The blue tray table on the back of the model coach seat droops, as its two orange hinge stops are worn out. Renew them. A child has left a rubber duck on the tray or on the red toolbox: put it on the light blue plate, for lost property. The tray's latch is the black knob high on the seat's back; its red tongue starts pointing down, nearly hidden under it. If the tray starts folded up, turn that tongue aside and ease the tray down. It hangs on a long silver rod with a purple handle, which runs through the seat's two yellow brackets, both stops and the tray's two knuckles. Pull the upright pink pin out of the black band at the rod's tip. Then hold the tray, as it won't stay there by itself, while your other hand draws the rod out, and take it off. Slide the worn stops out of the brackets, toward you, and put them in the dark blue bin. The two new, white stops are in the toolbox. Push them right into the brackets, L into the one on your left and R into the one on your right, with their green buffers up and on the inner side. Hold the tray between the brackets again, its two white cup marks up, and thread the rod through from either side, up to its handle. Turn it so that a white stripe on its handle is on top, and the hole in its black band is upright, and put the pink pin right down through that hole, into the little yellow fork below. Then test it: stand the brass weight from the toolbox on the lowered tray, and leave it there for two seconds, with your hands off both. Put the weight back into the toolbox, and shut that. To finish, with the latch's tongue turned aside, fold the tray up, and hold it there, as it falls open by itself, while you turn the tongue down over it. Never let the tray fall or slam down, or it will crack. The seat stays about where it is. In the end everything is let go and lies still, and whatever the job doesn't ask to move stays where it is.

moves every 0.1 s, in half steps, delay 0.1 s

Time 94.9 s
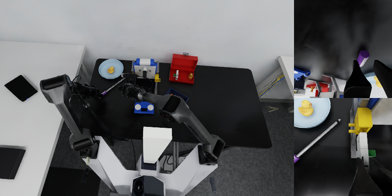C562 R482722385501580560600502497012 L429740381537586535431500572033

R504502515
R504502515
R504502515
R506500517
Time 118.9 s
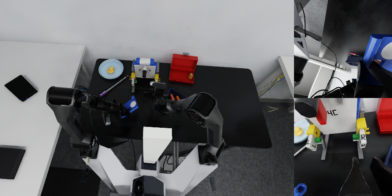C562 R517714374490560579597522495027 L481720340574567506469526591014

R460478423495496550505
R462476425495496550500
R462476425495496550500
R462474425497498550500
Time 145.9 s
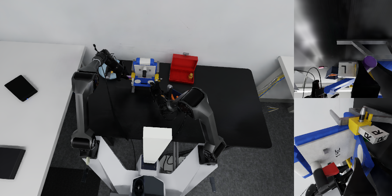C562 R513714386470534589497593463020 L475723404553585499506497600020

R501540488494500497511
R506536485494502499508
R511520471496502498509
R517508458496500498506
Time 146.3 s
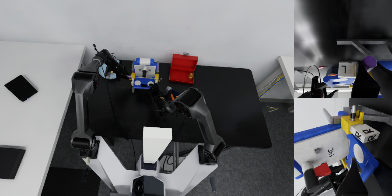C562 R513718384469535588496592462032 L475723404553585499506497600020

R531504441495496487506
R538498432498492478500
R541510438500486466500
R540522450501482458500
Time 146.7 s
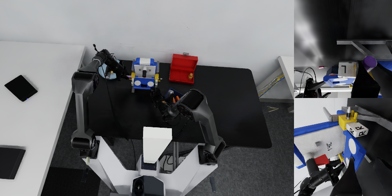C562 R515717375468537587503592462038 L475723404553585499506497600020

R537530460499480454500
R530532463499478452500
R532534465499478452505
R534538465499478452505
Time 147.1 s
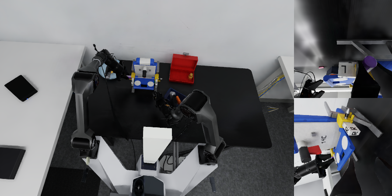C562 R519719369467542584528590466039 L475723404553585499506497600020

R536538464497478451500
R536538464497476449500
R534538462497476449500
R534540462497476449500
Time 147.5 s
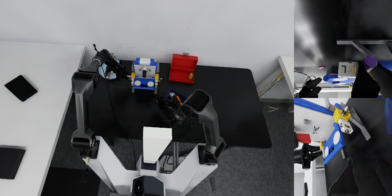C562 R523722365467548581552581473043 L475723404553585499506497600020

R534538462497478451505
R535538460497476451505
R537538460497476451500
R537538460497478449500
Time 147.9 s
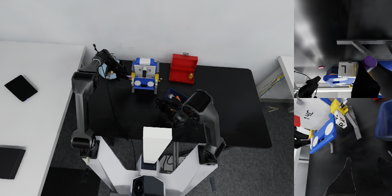C562 R527725360469554578573566483047 L475723404553585499506497600020

R537536460497478449500
R539536460497478449500
R541538460495478451505
R541538460495478451505
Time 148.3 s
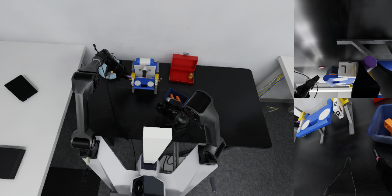C562 R530729356472560575588547495048 L475723404553585499506497600020

R541538458497480451505
R541536458497480449500
R543538460497480451500
R542540462495482453500
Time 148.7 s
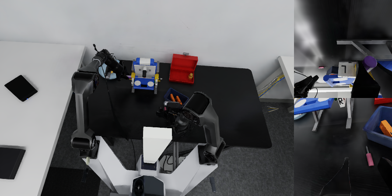C562 R533731352477563574596526508053 L475723404553585499506497600020

R538538468494486461500
R533536477493492471500
R530536487494496477500
R525536491494496481500
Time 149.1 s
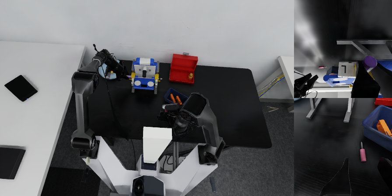C562 R535734349481566573598510517053 L475723404553585499506497600020

R523534496496496483500
R520530500496496483500
R516524502497498488500
R514518500497498490500
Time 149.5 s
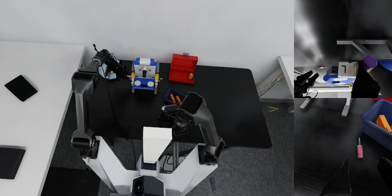C562 R537738349484568571598504519053 L475723404553585499506497600020

R513516495497500492500
R513514495497500494500
R513514493497500494500
R513512493497502494500
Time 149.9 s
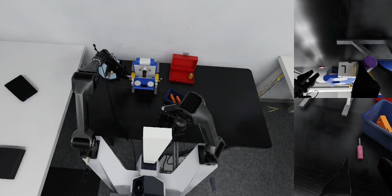C562 R537738349484568571598502520053 L475723404553585499506497600020

R511510495
R509508495
R506506497
R504502496
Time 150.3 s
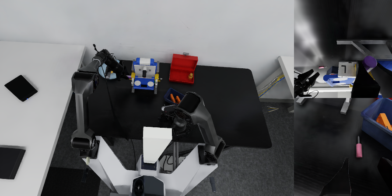C562 R538740349485569571598500520053 L475723404553585499506497600020

R502502498
R502502498
hold
hold
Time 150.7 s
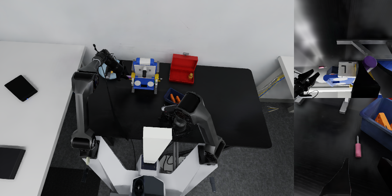C562 R539740349486569571598500519053 L475723404553585499506497600020

R499512510498504502482
R499520524498508502482
R496526534498508502481
R492526537500508502489
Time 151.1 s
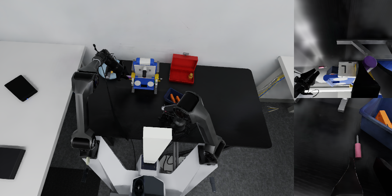C562 R539742351488570570599500517035 L475723404553585499506497600020

R492524535502504502494
R492522533
R493514523
R493504513
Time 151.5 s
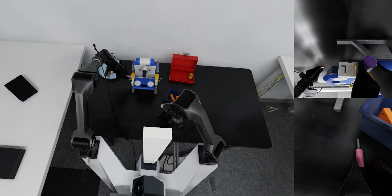C562 R539746356491570571599500513027 L475723404553585499506497600020

R493500507
R495498506
R495498506502498500480
R495500506502498500481
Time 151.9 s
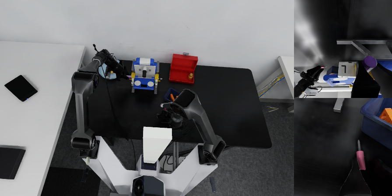C562 R538747356490570571599501513021 L475723404553585499506497600020

R496500504502498500492
R498498504
hold
hold
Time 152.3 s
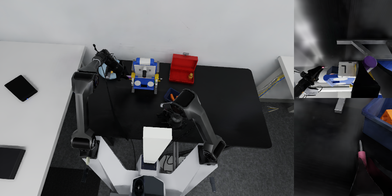C562 R538747357490570571599500514011 L475723404553585499506497600020

R500486498
R500470496498500500490
R500456496
R500448496498500500504
